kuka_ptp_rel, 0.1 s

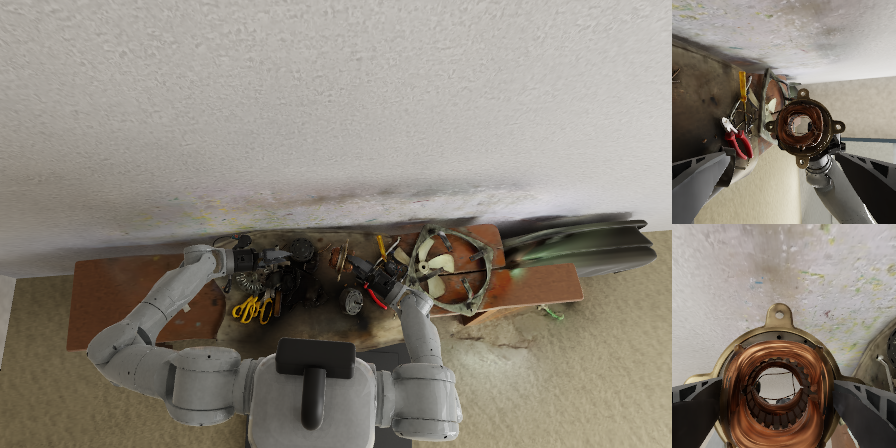R joints -99 -72 79 -69 74 41 49, 354 -57 249, 53 85 3, -1 4 -100, 74. L joints 80 -29 -45 -85 -102 41 -32, 343 143 283, 23 -90 -36, -1 -37 93, 78. Camera 62 -26 1494, 32 1 -95, 8 -100 1

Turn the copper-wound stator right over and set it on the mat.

R: PTP_REL {A1 -0.38, A2 0.26, A3 0.42, A4 -1.45, A5 0.18, A6 0.78, A7 -2.28}
R: GRIP(33.3)
L: GRIP(78.8)
